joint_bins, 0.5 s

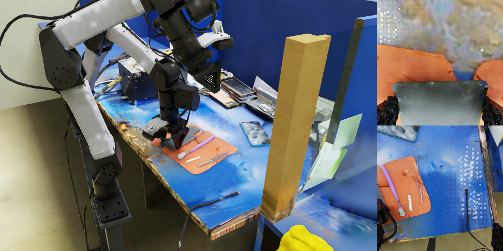R joints -14 76 99 -84 -6 -11, 273 -279 308, 49 -1 -87, -3 -100 0, 94. L joints -52 120 88 -57 -2 106, 251 -75 19, 4 1 -100, -38 93 0, 73. Camera -76 -936 606, 36 79 -50, 91 -42 0

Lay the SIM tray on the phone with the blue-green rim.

128 128 128 128 128 128 255 128 128 128 128 128 128 227
